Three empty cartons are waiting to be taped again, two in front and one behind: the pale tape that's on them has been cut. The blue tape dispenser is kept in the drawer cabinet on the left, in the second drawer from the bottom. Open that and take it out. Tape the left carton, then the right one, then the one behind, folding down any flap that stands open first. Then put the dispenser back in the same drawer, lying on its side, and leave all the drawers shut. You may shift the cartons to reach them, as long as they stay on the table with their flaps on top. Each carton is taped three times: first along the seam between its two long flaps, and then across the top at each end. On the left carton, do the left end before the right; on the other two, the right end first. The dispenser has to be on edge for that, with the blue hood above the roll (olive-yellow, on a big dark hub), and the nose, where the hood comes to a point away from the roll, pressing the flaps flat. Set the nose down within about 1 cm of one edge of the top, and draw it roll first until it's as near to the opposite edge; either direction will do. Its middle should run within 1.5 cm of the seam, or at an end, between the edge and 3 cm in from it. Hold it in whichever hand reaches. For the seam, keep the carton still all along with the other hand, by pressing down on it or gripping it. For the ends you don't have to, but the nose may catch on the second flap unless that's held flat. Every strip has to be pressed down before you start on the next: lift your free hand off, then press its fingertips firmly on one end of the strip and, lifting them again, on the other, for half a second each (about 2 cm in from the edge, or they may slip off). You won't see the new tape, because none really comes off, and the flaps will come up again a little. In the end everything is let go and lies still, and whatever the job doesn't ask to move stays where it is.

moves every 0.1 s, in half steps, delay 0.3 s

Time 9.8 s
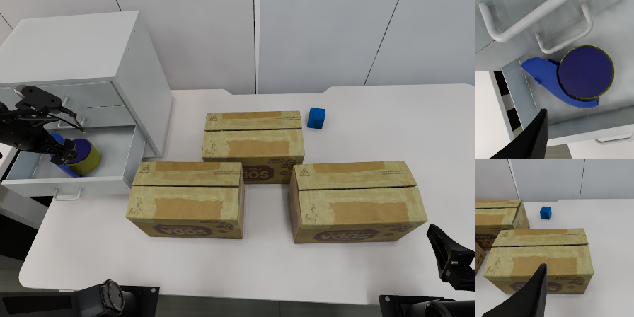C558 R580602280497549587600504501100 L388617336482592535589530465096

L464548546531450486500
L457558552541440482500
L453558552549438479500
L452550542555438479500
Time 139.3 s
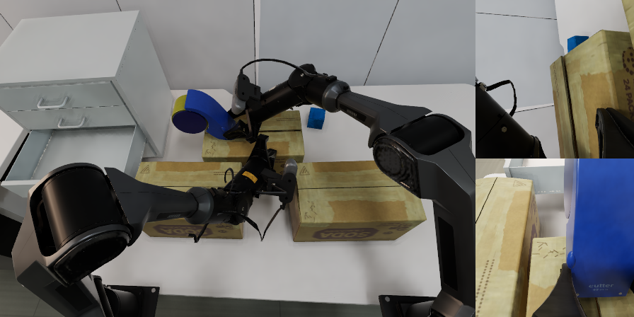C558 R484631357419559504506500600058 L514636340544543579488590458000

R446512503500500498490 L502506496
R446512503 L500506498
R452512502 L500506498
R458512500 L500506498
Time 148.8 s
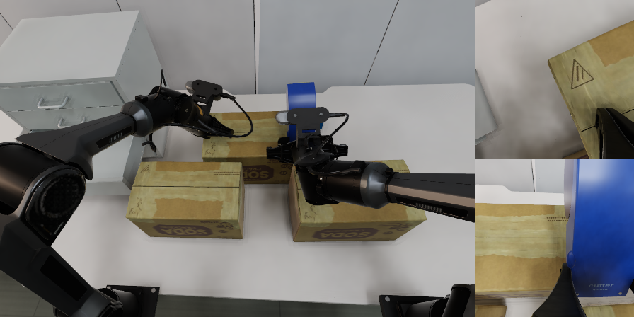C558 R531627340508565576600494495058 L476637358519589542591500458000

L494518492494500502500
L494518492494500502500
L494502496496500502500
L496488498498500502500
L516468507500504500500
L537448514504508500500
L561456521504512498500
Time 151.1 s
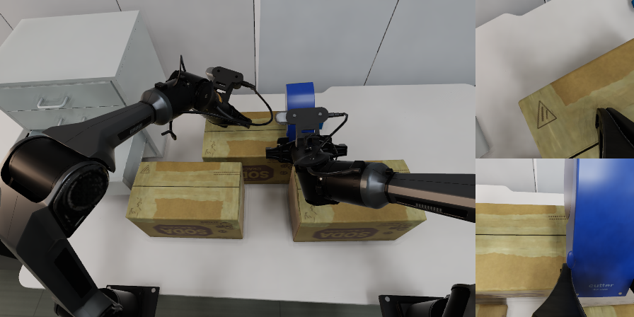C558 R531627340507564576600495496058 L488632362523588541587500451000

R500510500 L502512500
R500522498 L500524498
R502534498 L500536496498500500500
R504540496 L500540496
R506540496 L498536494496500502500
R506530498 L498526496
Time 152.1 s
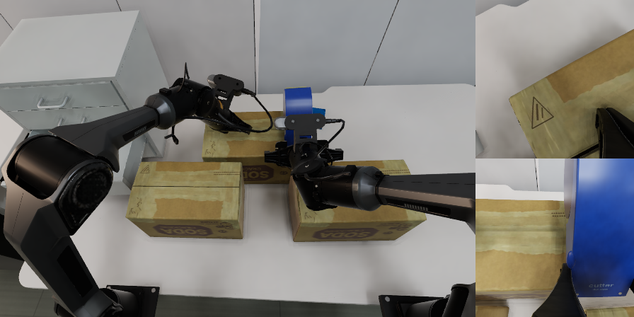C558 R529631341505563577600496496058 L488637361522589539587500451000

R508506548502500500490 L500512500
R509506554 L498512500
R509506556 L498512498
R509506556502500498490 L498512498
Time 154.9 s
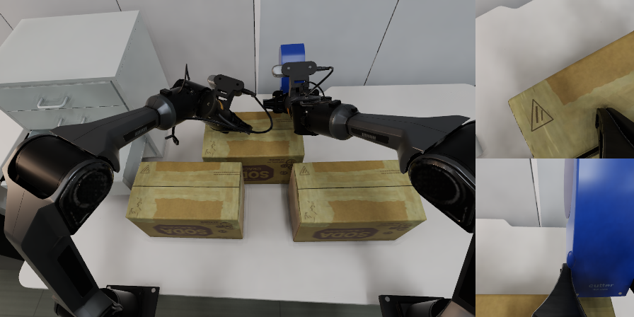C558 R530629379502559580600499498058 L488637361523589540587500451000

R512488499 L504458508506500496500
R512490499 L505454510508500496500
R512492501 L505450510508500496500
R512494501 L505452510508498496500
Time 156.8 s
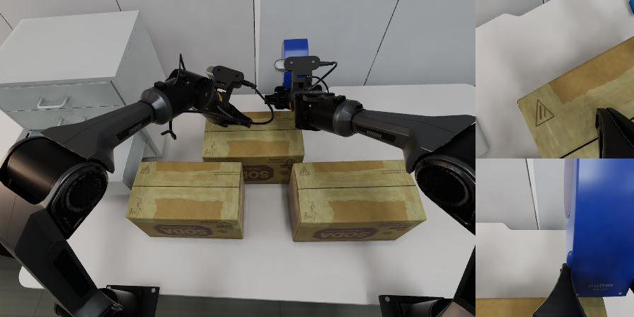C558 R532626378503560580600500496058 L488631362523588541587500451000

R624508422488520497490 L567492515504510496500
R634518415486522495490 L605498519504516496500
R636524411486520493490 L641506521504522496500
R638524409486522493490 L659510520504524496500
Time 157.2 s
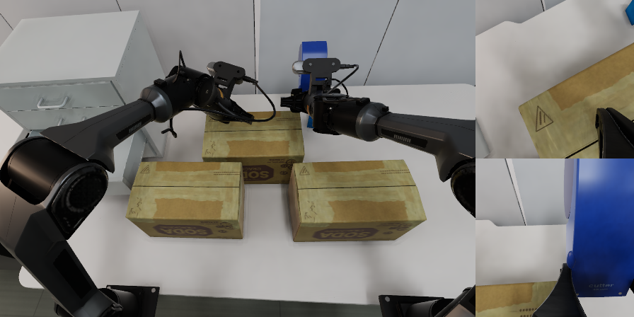C558 R547625370510563577599499488058 L492628364526586544586500449000

R616522418488520493490 L655518516506524496500
R595518431492516494490 L647524513508522494500
R558514457494508496490 L604542505504516496500
R531510476 L570556500502510498500
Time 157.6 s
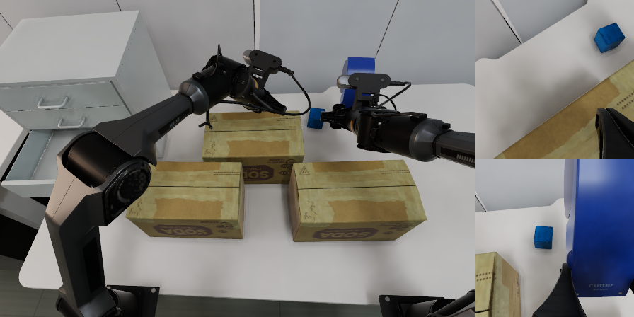C558 R570627355522568570597494476058 L517626369535582545579500439000

R510506492 L532566496496504502500
R498504496 L514564497494502504500
R496504498 L504550496494500504500
R496506500 L502542494
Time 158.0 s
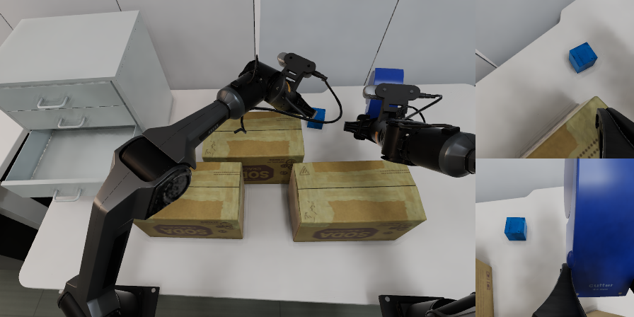C558 R578628349527569568595492471058 L531633370539581544574500433000

R496506500 L502530496
R496506500 L502526496
R496506498 L502522494
R498506500 L502522494
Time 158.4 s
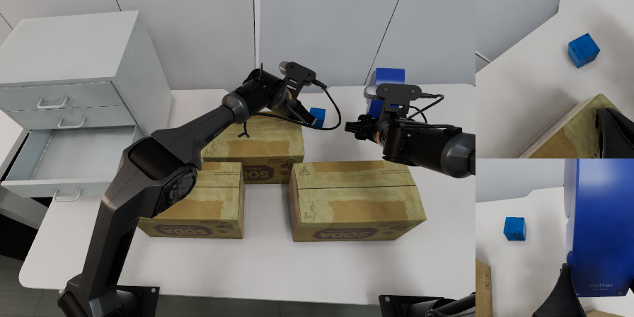C558 R578628349526569568595492471058 L531637370538582543574500433000

R498504500 L504508496
L504494498498502500500
L505468484
L506446468498506502500
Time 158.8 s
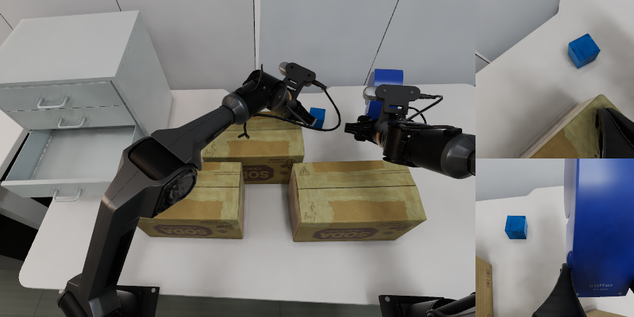C558 R577628349525569568596491473058 L531637370538582543574500433000

L506450422494512506500
L506460382491518510500
L503494368487518513500
L499522370487518515500
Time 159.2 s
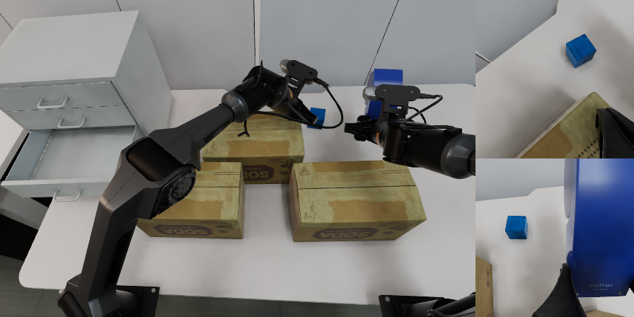C558 R577628349525569568596491473058 L531633367538583541574500432000

L496544412489512511500
L495550450492506506500
L497544480496502504500
L495538490496500502500
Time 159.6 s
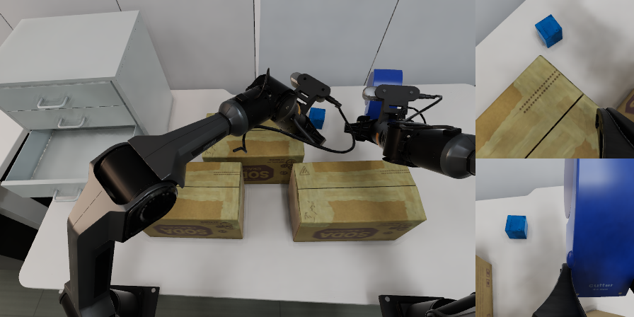C558 R577628349525569568596491473058 L531632345536588531565500424000

L496528494
L496524496496500502500
L498520496
L498520496
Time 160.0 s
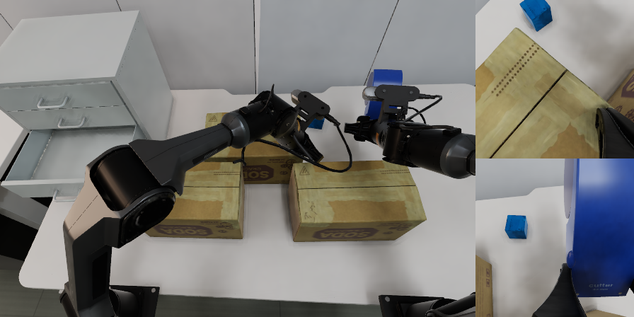C558 R577628349525569568596491473058 L530637343535589530565500424000

L498520496
L498518496
L498496498498500502500
L500476500500500500500
R494498504 L479448513502494498500
R488496509 L457420526504490496500
R459486530504498498490 L416410544506480494500
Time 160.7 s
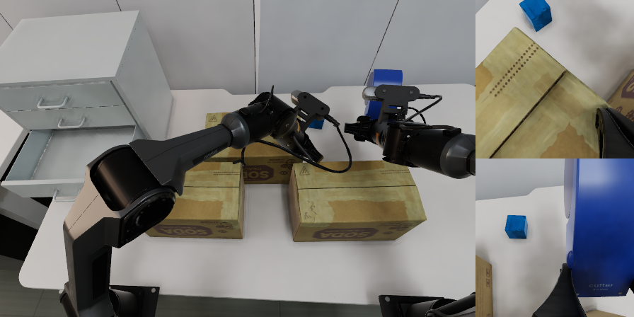C558 R577628349525569568596491473058 L530637343535589529565500424000

R428476550508496500490 L383410560508472494500
R393468560510496499490 L359422563508466496500
R371466561512496501490 L349434562506464498500
R354470549512496501490 L347436558508464498500
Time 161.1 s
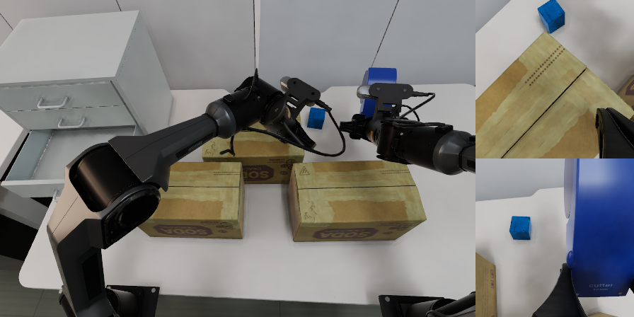C558 R571627353524568569597490476058 L520626348534588534571499430000

R350474540510496503490 L347436558510464495500
R347480522508496504490 L345434556512464495500
R344484510506496504490 L345434554514462495500
R345490492506496506490 L346434552516462495500
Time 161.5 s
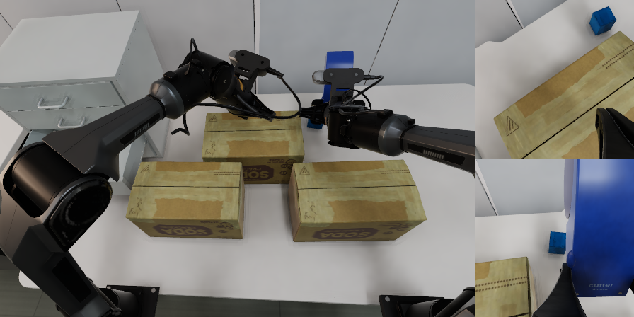C558 R547623363520563575598491481058 L496616359529586543584499446000

R345492480504496506490 L346432552518462495500
R348496464504496506490 L346432552520462495500
R349500454502496506490 L346430552522462495500
R355504439500494506490 L370434543520468495500
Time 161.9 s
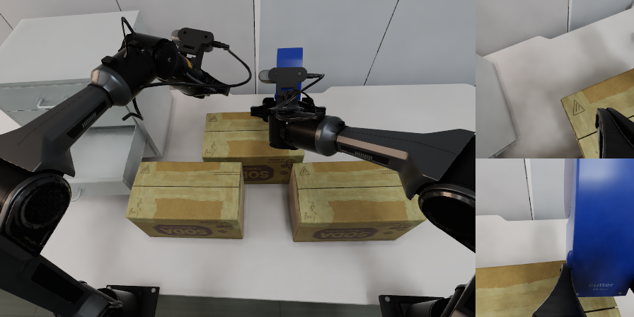C558 R522622364515560578599494486058 L474608367522582552593499462000

R358506429500494506490 L394438535520474495500
R372510420498494506490 L437452523516484497500
R384510416498496506490 L469464514512494499500
R418508432 L490470507510498499500
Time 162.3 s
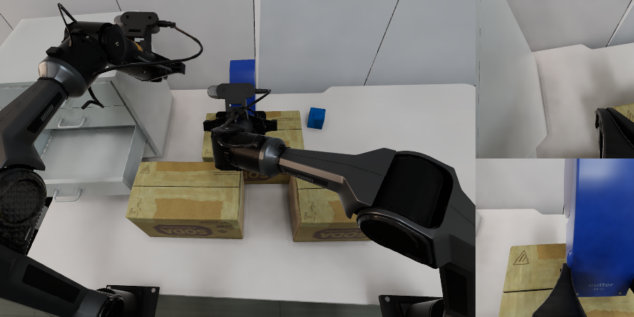C558 R492624356508559580600497492058 L448600375511578562599499484000

R447504451498500504490 L494474504510500499500
R479498475 L496476504508500500500
R498494494 L498476504508500500500
R506492500 L498478502508498500500
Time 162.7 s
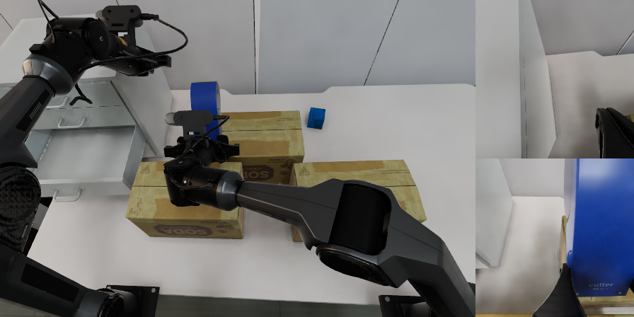C558 R474627343503560580600499497058 L445599376509576564599499487000

R506492502 L498478502508498500500
R506492500 L496480502506498500500
R506492502 L496488502
R504494500 L498494502
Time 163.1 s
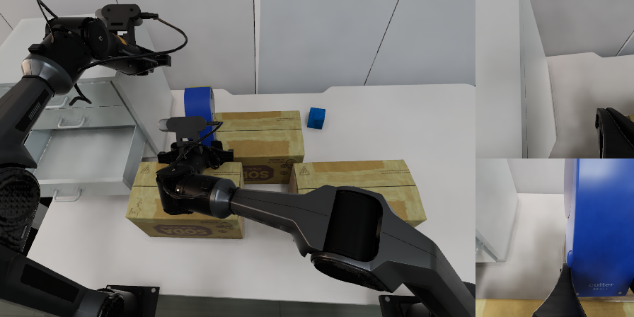C558 R473627342502560580600499498058 L445598377510576565599499486000

R502494500
R502496500
hold
hold
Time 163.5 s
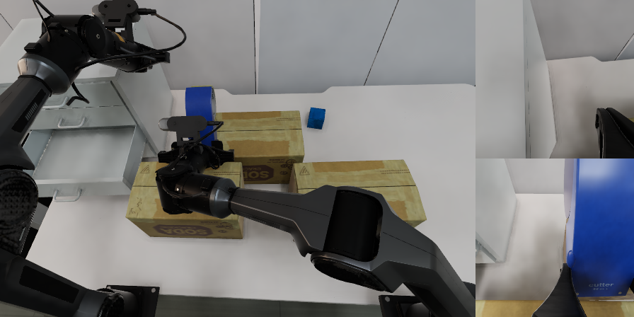C558 R474626342504560580600499496058 L445596377510574566599499487000

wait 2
R500504500
R500510500
R498524500502500500490
R498536500
R496540500
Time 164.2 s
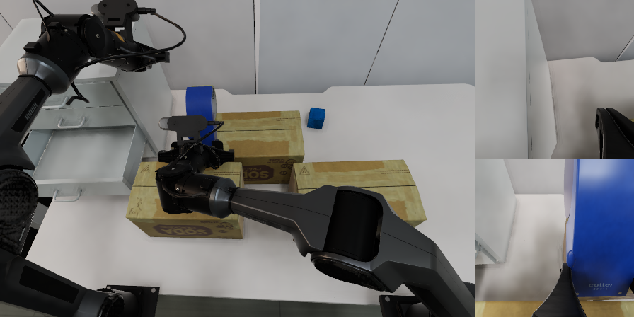C558 R474626342504560580600500495058 L444596377509574567599499487000

R492540500
R492530502504496498490
R492522502504494498490
R495514512508494498490
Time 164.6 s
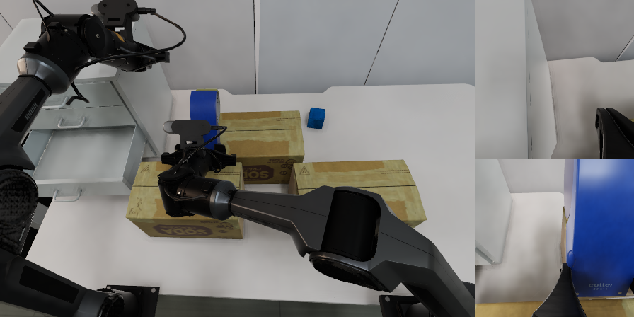C558 R475630342505560580600501493058 L444596377509574567599499487000

R495510522512492497490
R494506536520488497490
R496506548524486497490
R497508554520484497490
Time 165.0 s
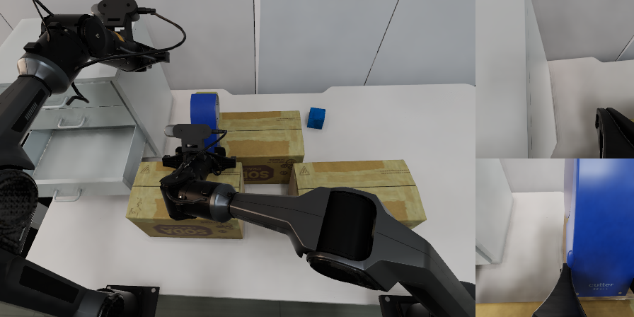C558 R475632343504558581600502494058 L444596377509574567599499487000

R497508556512484499490
R497510554500484498490
R497512554492484496490
R493512552486484497490
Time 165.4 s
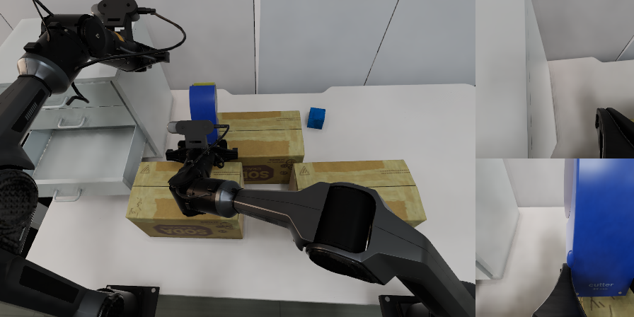C558 R475631351498548587600503500058 L444596377509574567599499487000

R491512551480482497490
R491512551482482499490
R491512551486482499490
R490510549494484500490
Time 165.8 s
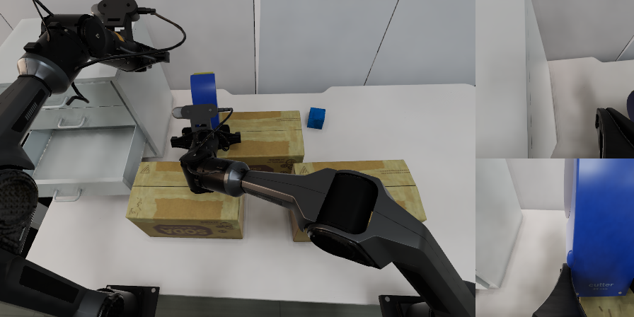C558 R475631361493554584600503506058 L444596377509574567599499487000

R488510545498482500490
R488508541500484500490
R486506539500484500490
R486504537500486502490
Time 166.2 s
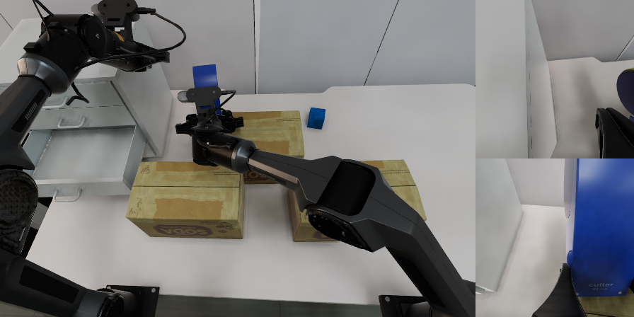C558 R476632369489559580599503511058 L444596377509574567599499487000

R488504535500486502490
R488504535500486502490
R486502535500486502490
R488502535500486502490
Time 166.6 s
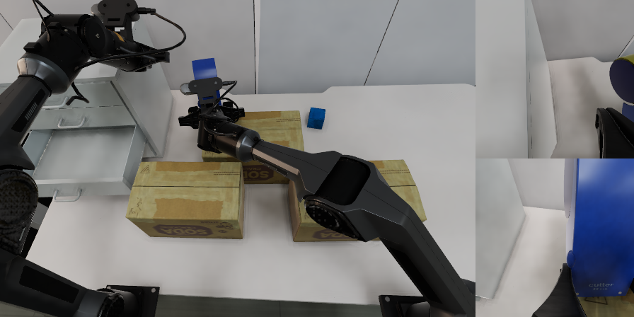C558 R476633375485559579599504516058 L444596377509574567599499487000

R488502535500484504490
R488502531502486504490
R485498527502488504490
R485494517504490504490
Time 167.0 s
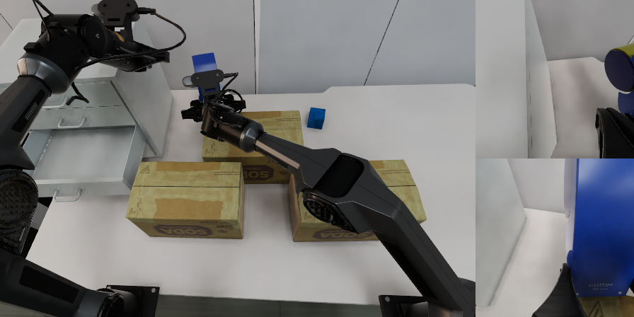C558 R476633381481560578598504520058 L444596377509574567599499487000

R486492509504492502490
R490484499502492502490
R492472492502494504490
R499466486502494504490
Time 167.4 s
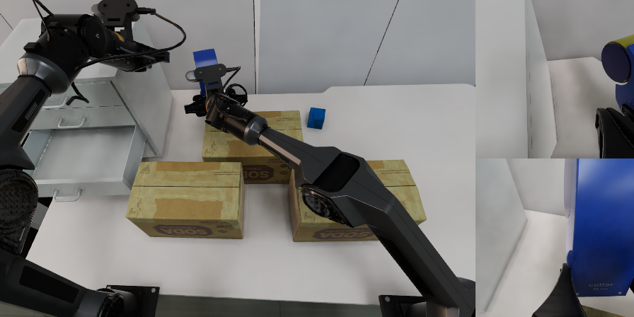C558 R477633385479560577597505523058 L444596377509574567599499487000

R503458482504494504490
R499466486504494504490
R494474492504494504490
R488482497504494504490
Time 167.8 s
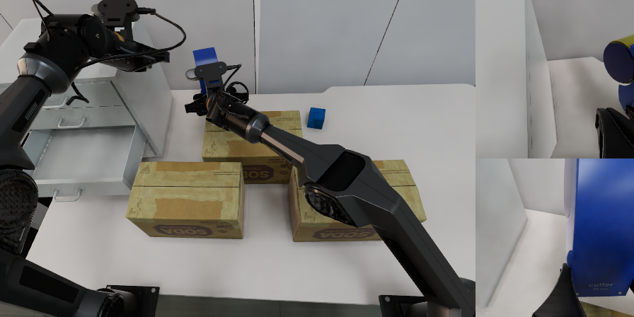C558 R478631383479561576597504524058 L444596377509574566599499487000

R486488499504494504490
R486492499504494502490
R486492499504494502490
R486490499504494502490
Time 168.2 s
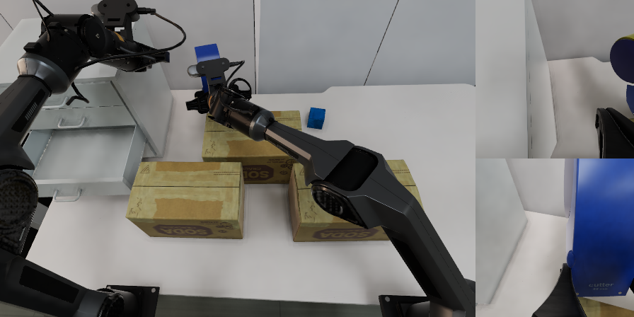C558 R479628382479561576597505523058 L444596377509574566599499487000

R486492499504494502490
R490494499504496502490
R492496498
R496498498
hold
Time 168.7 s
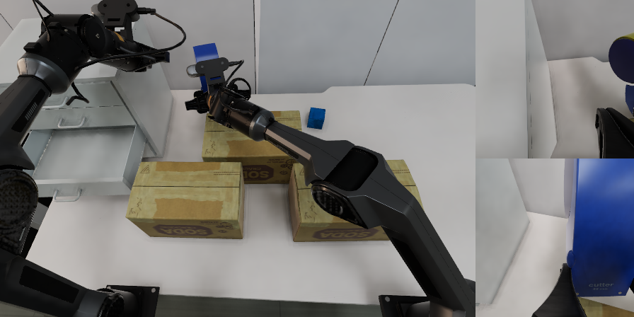C558 R478627382477560577597506525058 L444596377509574566599499487000

hold
hold
R513494489494496498490
R523486477490492497490
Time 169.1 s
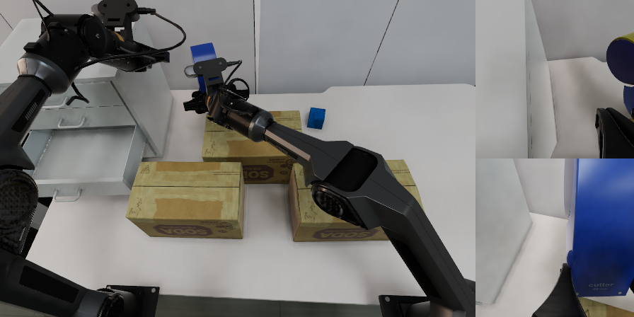C558 R477627382476559577596505526058 L444596377509574566599499487000

R551472443480484497490
R574460418472476497490
R595454399468472500490
R601450391470470502490 L502502500
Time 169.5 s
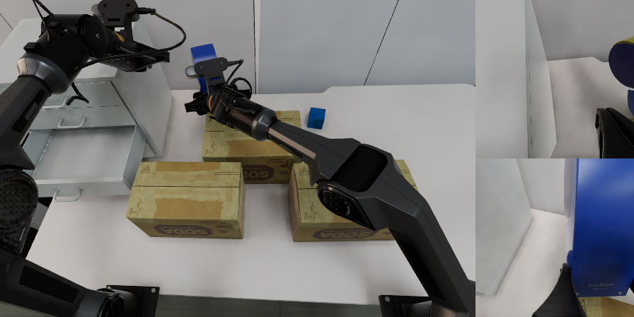C558 R480625377474563573595504530058 L444596377509574566599499487000

R600454383476470505490 L520520499498506500500
R598460381480470507490 L538538498496510502500
R596464379484470509490 L572574494492518502500
R594464379487472513490 L598604495490522505500
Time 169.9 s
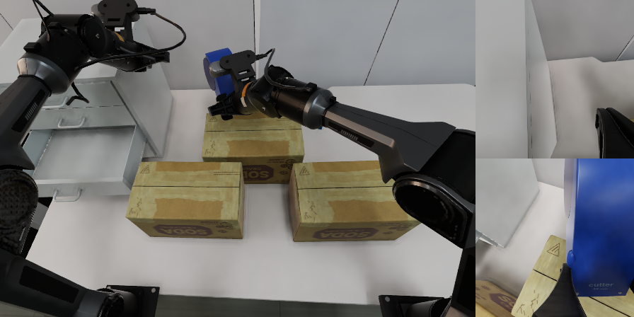C558 R497615359464575556589511544058 L445596377509574566599499487000

R594468375491472514490 L614626494490526505500
R594472371493472516490 L616632492490526505500
R578478382495474516490 L604628491492524502500
R563482397497478516490 L592622491494520500500
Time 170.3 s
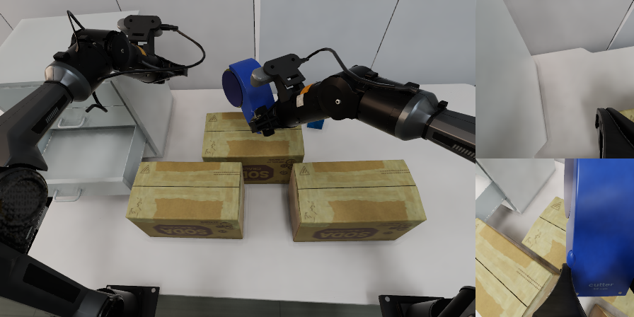C558 R512608341453576546582517555058 L455606375514577562598500478000

R534490430497484512490 L564606493498514500500
R516496459497490510490 L540590496498510500500
R501500480496494506490 L520568495498504500500
R497502490494498506490 L508554492496502500500
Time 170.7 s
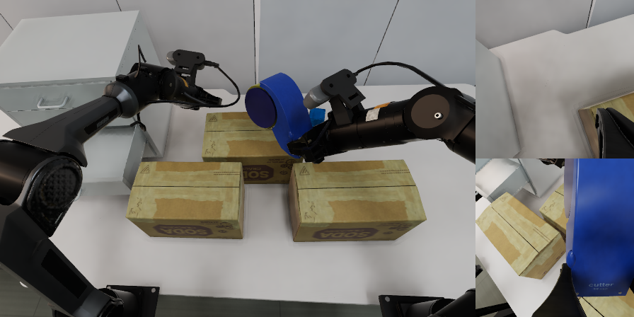C558 R527602321441571539571524566058 L472629373520581554594500465000

R494504494494498504490 L506540492496502502500
R494504494494498504490 L504530492496502502500
R494506494494498504490 L504524492
R494504494494498504490 L504524492
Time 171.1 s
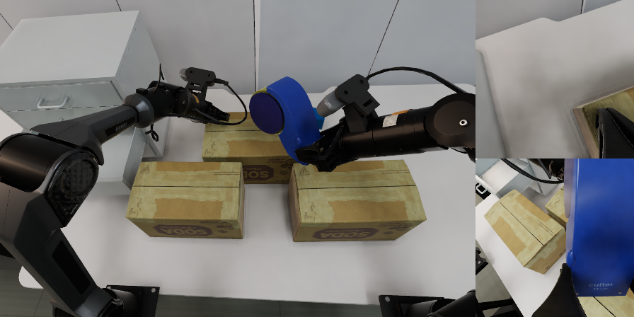C558 R528602319439570538570524567058 L474637372521582553593500464000

R496504496494500502490 L504522492
R498504498 L506522492
R498504500 L506504496498502500500
L508486498500502498500
